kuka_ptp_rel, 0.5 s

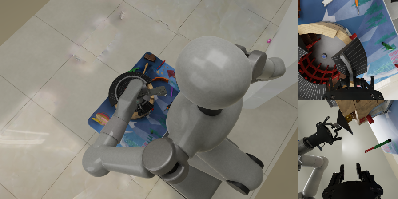R joints -26 34 -38 -71 97 36 57, 145 -62 158, 44 90 1, -37 20 -91, 30. L joints -52 23 93 -98 24 45 -72, 287 36 157, 0 -1 -100, -86 51 0, 7. Camera 14 285 1431, 19 -23 -95, -78 -63 0

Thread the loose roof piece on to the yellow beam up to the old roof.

R: GRIP(29.7)
L: PTP_REL {A1 -4.14, A2 0.59, A3 4.28, A4 -0.10, A5 -5.08, A6 -3.08, A7 3.46}
L: GRIP(0.0)
